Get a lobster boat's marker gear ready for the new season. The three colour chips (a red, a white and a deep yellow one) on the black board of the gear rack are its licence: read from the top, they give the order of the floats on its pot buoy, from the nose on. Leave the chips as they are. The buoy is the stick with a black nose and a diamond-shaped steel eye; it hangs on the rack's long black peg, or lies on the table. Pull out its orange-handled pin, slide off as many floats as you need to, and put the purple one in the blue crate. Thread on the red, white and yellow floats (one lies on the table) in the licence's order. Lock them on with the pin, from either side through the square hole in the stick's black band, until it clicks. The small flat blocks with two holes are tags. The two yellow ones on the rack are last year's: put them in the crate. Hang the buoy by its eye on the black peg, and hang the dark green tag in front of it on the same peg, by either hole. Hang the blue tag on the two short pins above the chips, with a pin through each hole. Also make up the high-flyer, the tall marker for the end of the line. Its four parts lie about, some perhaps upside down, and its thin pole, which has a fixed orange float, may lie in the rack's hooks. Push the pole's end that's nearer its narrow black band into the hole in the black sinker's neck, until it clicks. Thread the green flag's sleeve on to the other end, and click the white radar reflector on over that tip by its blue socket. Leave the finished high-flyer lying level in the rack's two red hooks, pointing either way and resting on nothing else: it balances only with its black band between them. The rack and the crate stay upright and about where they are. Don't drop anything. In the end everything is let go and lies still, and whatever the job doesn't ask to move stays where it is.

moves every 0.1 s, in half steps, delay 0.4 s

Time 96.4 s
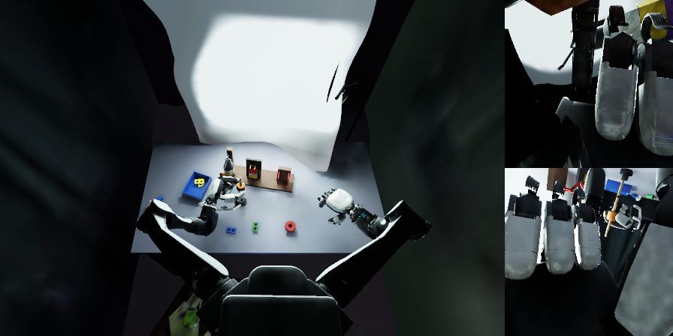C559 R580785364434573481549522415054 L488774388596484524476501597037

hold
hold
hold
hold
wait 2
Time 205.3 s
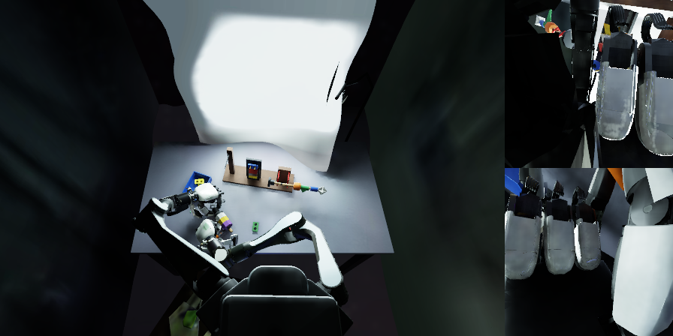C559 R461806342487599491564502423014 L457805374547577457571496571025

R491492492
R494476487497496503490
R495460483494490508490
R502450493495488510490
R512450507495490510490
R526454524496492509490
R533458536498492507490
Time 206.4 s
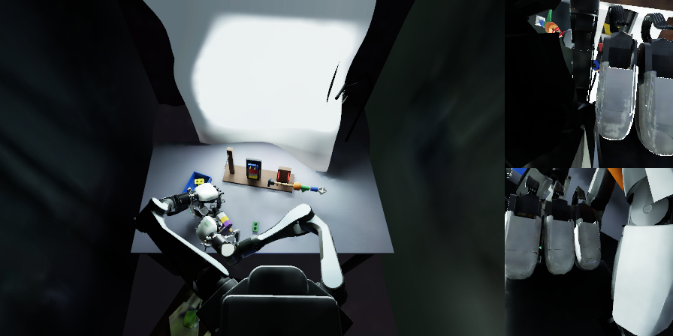C559 R462794342481597486571504430014 L457805374547577457571496571025

R555494559497506505490
R560500557497506503490
R564510554496508501490
R563518551494510502490
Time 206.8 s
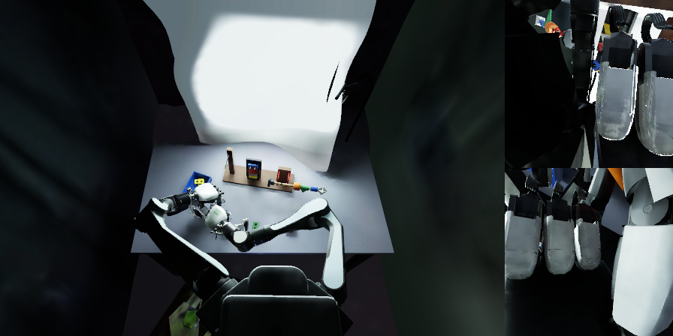C559 R471790352478596486571506430014 L457805374547577457571496571025

R558520543496508501490
R556536536494504500490
R551544531493502498490
R545544526494500495490
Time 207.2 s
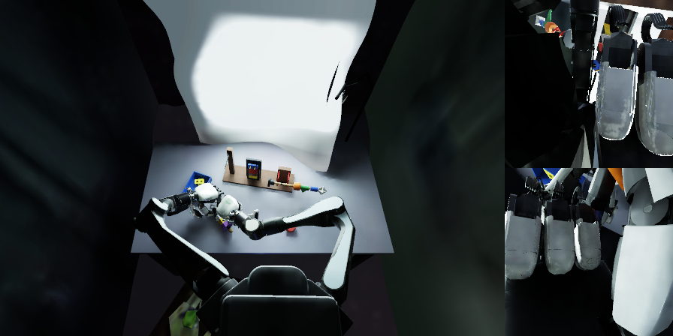C559 R481790362475595484568506427014 L457805374547577457571496571025

R528528517
R514524511499496498490
R506526507
R506528505498494499490
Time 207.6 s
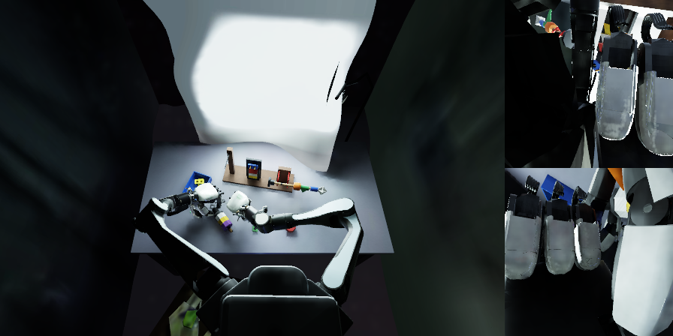C559 R491797368474595481567503425014 L457805374547577457571496571025

R506524505
R501518504499496498490
R501516502
R498516499
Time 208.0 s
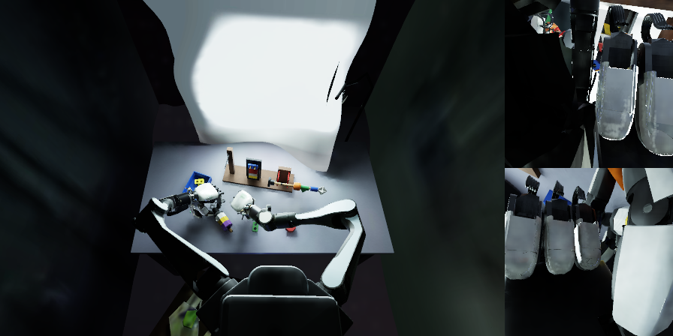C559 R494802371476595480568502427014 L457805374547577457571496571025

R494516495
R495516497
R495512497
R497506497
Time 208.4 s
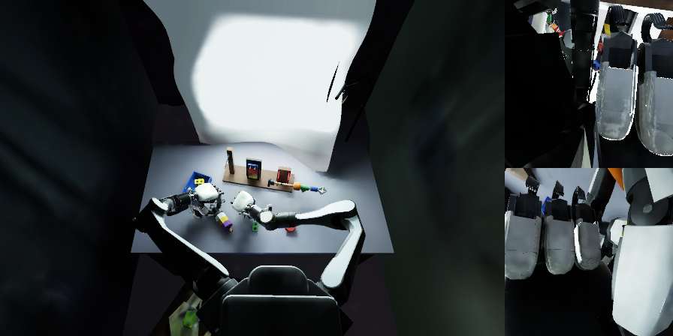C559 R495805372478595480569501428014 L457805374547577457571496571025

R497502497
R497502497498498501518
R496502495498498501518
R497502497498500501514
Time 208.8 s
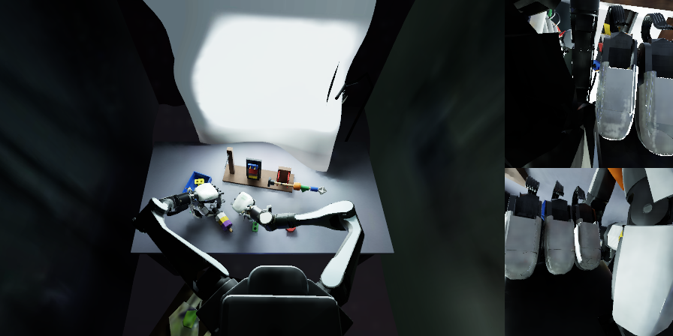C559 R495808372478595480569501428014 L457805374547577457571496571025

R498502499498500501509
R498502499500500500507
R499500498500500500506
R499500498500500500505
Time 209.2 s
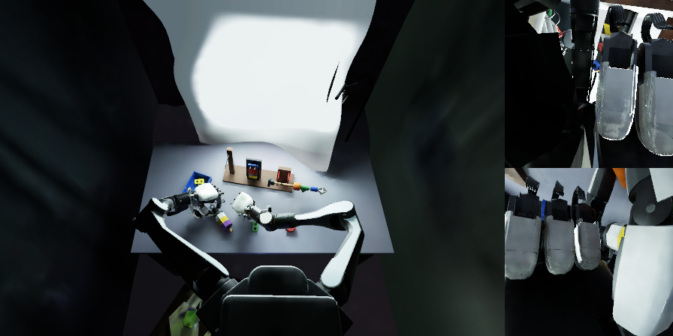C559 R495808372478595480570501428018 L457805374547577457571496571025

R499500498500500500505
R500500500500500500505
R500500500500500500505
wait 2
R500476500500498500505
R500452500501498502505
R488438495500490508506
R481440491503480510506
R484450482504470507509
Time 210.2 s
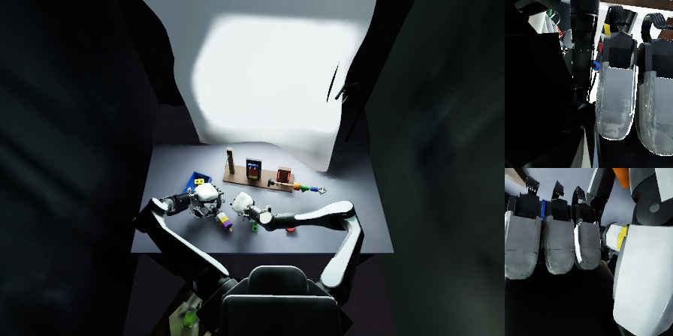C559 R495808372478595479570500429021 L457805374547577457571496571025

R488454479508464506508
R496462480511464501510
R506470486514464498509
R511480486513464496511
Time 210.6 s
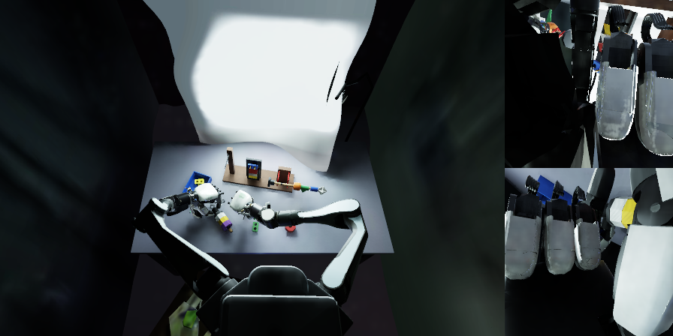C559 R492798370477595478577504436022 L457805374547577457571496571025

R516484489517464493509
R514486490517466493511
R511486488517466493509
R507484490517466495511
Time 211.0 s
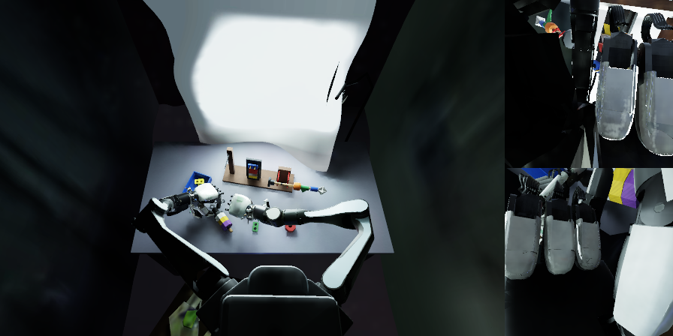C559 R491792365482596479590508458028 L457805374547577457571496571025

R503482489516466497509
R497480490518466499511
R493476492520466498510
R485476490519464501511
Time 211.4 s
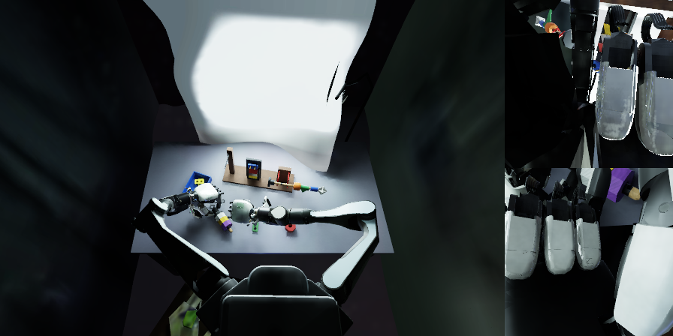C559 R493789363491599489598506482034 L457805374547577457571496571025

R479476492521464500510
R469482488517466501511
R464486492521464502510
R453500489520462503511
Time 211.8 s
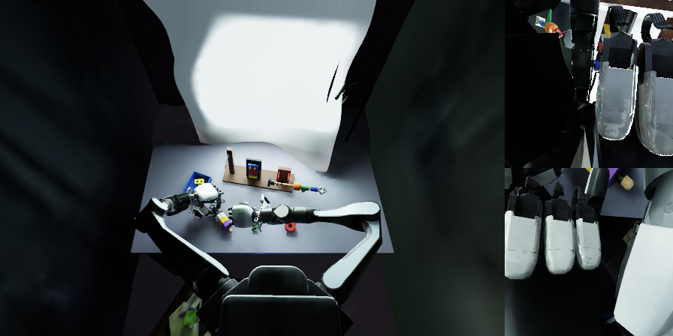C559 R492786361495600500600505507040 L457805374547577457571496571025

R448512486516462504510
R447530484513466500511
R455540482508472498509
R461540482506478498507
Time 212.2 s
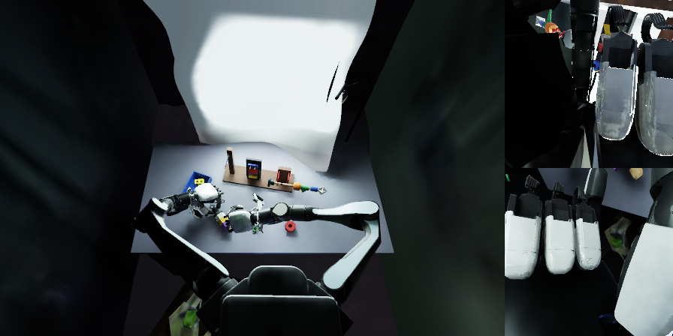C559 R486783359492599513595503532047 L457805374547577457571496571025

R471532486504484499508
R480528489504488499507
R487524491504490499506
R490520495502492499505
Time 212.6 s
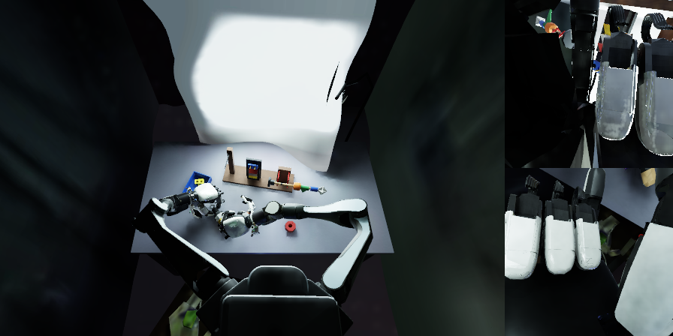C559 R477788357488597520586500552053 L457805374547577457571496571025

R493516496502494499505
R493514496501496498505
R493514496501496498505
R491514496502494499505
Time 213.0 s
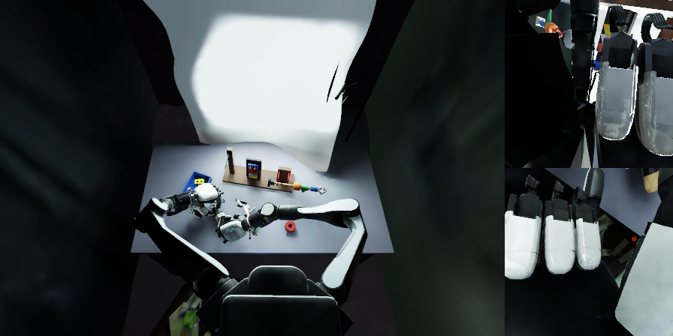C559 R474793355487597522581498559056 L457805374547577457571496571025

R493512496
R498508499
hold
hold
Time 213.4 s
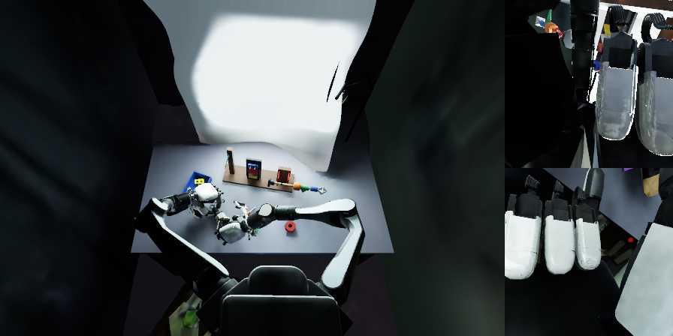C559 R472795354487597522579497561057 L457805374547577457571496571025

hold
R499512504
R498520507
R498524507
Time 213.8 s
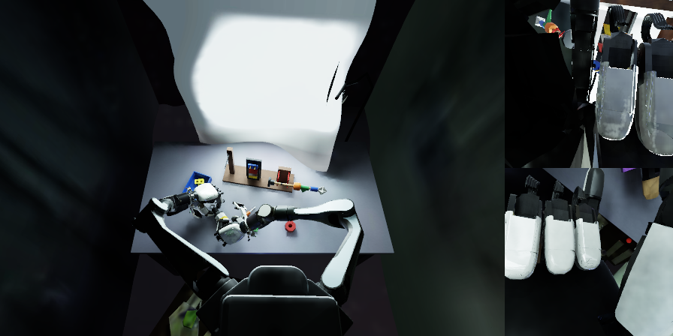C559 R472797354487597522578496562057 L457805374547577457571496571025

R497520505499500498500
R497516503
R497514503
R497514503
R499516502
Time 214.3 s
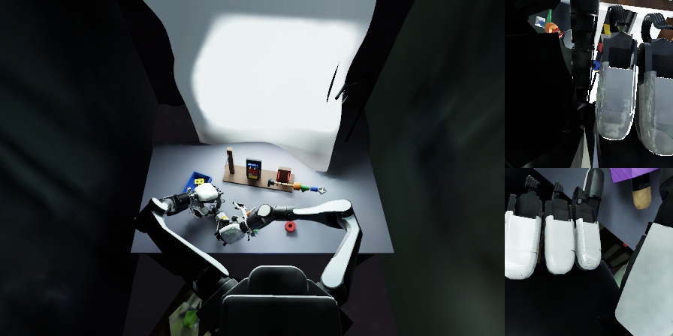C559 R471800355487596523578496562057 L457805374547577457571496571025

R499512502
R500506500499500498467
R498500501499500498467
R498498501500500500478
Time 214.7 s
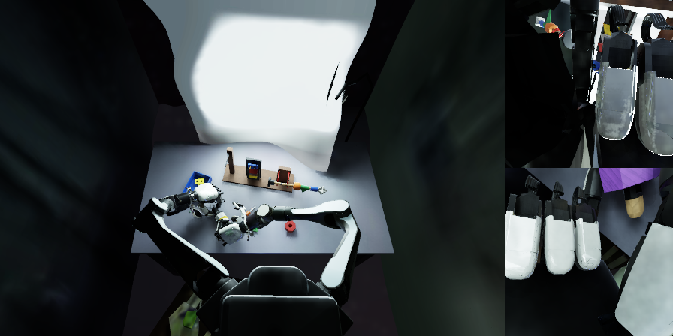C559 R471803356488596523578495562057 L457805374547577457571496571025

R498498501500500500487
R501498502500500500487
R501498502502500499487
hold
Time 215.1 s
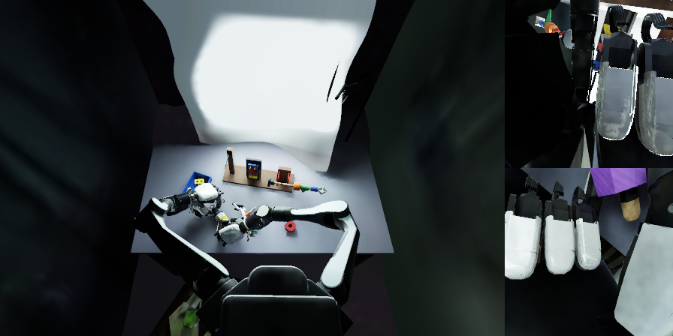C559 R471804356489597522578495562044 L457805374547577457571496571025

hold
hold
hold
R511500486
R521500473
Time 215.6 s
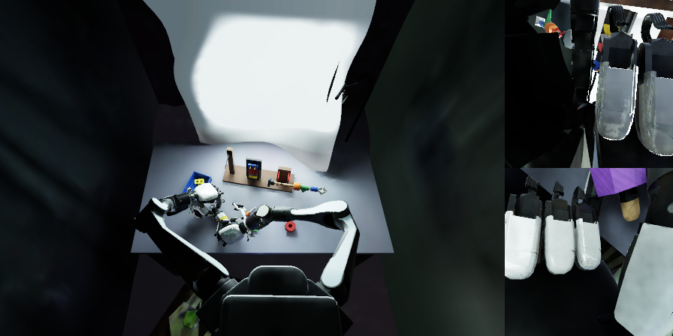C559 R471804356489597522578495562044 L457805374547577457571496571025

R529500464
R533502461
R533500463
R533500463
R525494472499500502490
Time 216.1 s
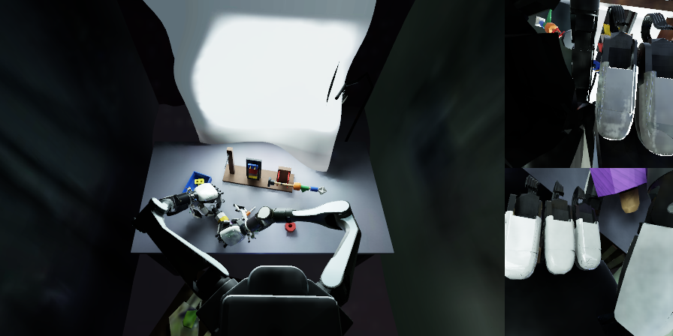C559 R473804353489597523578495562044 L457805374547577457571497571025

R518488482
R511474495497502503490
R503462503495502506490
R504454513496502507490
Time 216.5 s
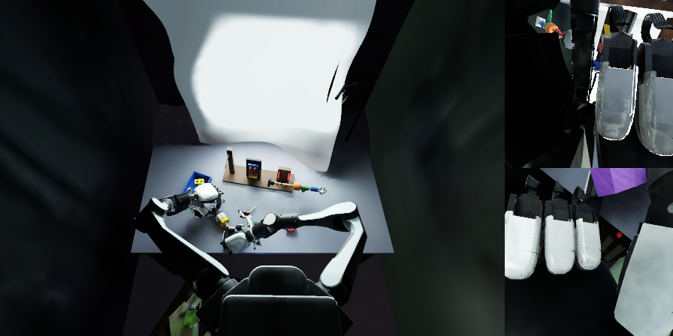C559 R478804346488597523578495563044 L457805374547577457571497570025

R508454521496502507490
R525460534495504506490
R537464548497506503490
R541478563496508501490
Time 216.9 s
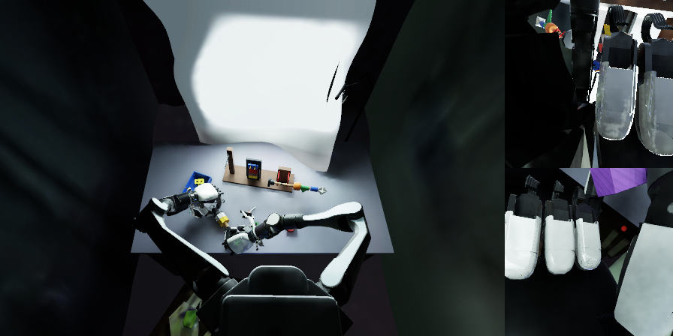C559 R480798345485597521578498562044 L457805374547577457571497570025

R536490573498508501490
R528498561500508500490
R513506561499510498490
R503512566498510499490
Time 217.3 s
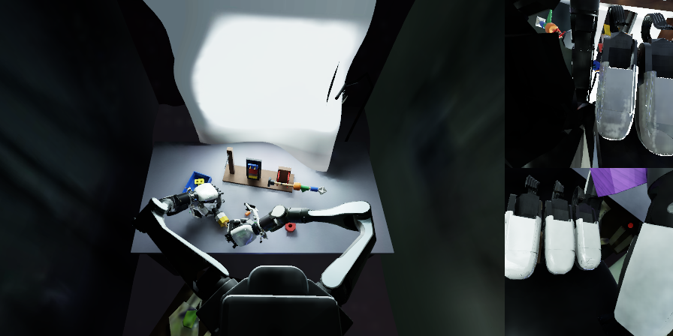C559 R483791351482597518579503561044 L457805374547577457571497570025

R494514566500510500490
R490518567500512500490
R486524567499514498490
R483526563499514498490
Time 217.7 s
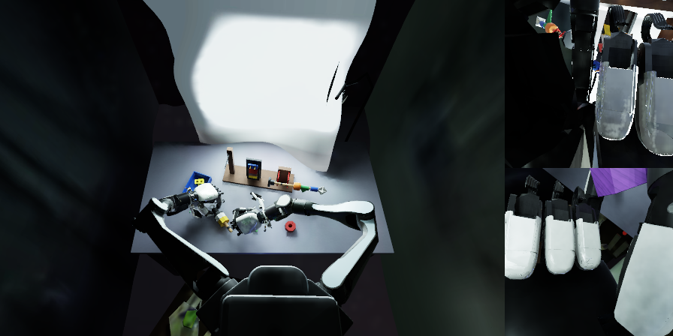C559 R488791363483597519583503556044 L457805374547577457571497570025

R486516537499508498490
R487516529499506498490
R489516532500508500490
R487518533500508500490
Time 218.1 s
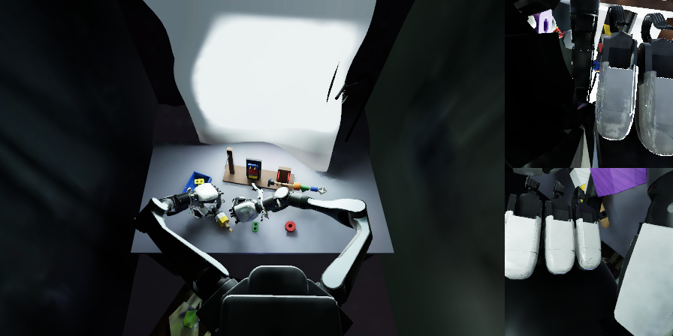C559 R487794377486597521587502549044 L457805374547577457571497570025

R491516528499508498490
R494520514
R495522504
R496522501
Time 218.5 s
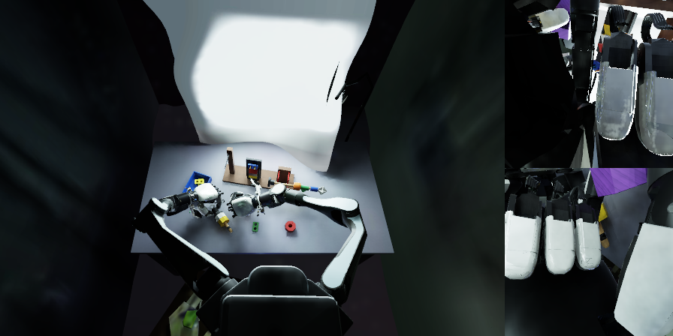C559 R485797384488597521590502544044 L457805374547577457571497570025

R498520501
R498518499
R499518496
R498520494
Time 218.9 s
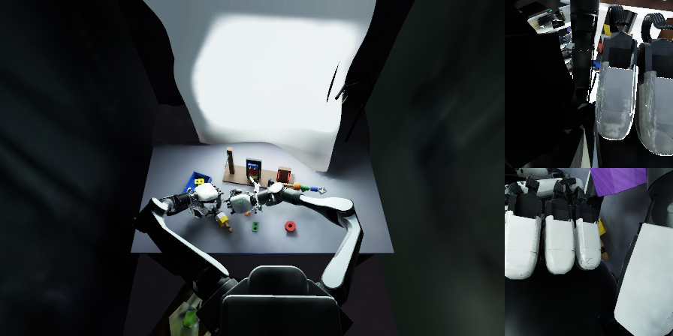C559 R484800388489597522591501541044 L457805374547577457571497570025

R499514496
R499508498
hold
R499502498500500500522
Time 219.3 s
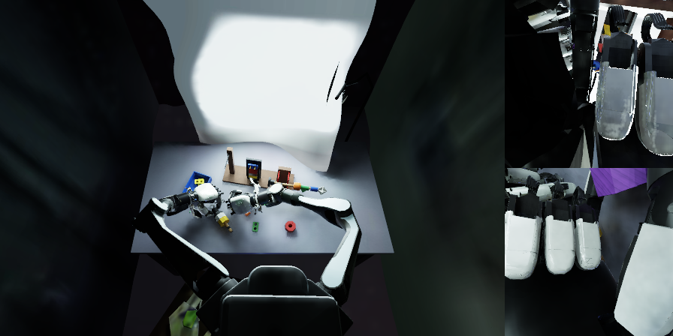C559 R484803388489597522591501541044 L457805374547577457571497570025

R499502498500500500522
R501502498498500501513
R501502498498500501509
R501504498500500500507
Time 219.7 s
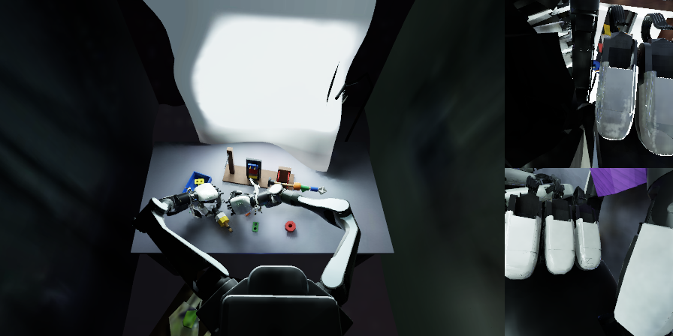C559 R484804388490597522591501541044 L457805374547577457571497570025

R500502500500502500506
R500502500500502500505
R500500500500500500505
R500500500500500500505
